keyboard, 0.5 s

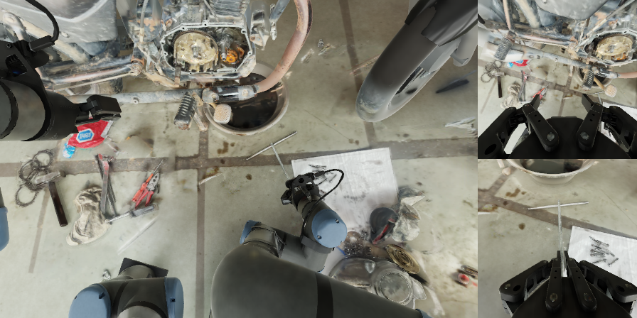R 110 840 146, -14 86 49, 94 -4 33, 10. L -335 397 214, -11 91 39, 95 -2 32, 88. Camera 918, -10 95 29, 99 10 0

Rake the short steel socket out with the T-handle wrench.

R> d57 r5 w76 k1 e12 x10
